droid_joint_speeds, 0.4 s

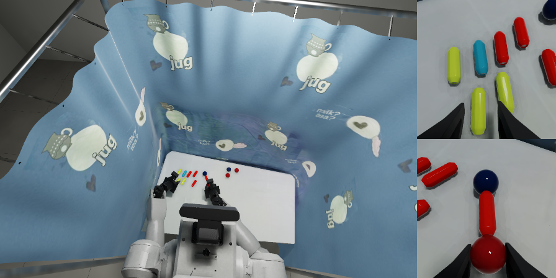R joints 7 -21 39 106 -26 -33 -23, 455 11 25, 72 31 -62, 39 -92 1, 33. L joints -19 5 9 -111 -26 35 52, 457 236 46, 60 -38 -70, -54 -84 0, 34. Camera 53 12 1400, 49 2 -87, 9 -100 2

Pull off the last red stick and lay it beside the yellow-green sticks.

[-0.27, -0.36, 0.10, 0.10, -0.06, -0.21, 0.60, 0.70, 0.07, 0.16, -0.21, -0.03, -0.02, -0.06, 0.20, 0.55]
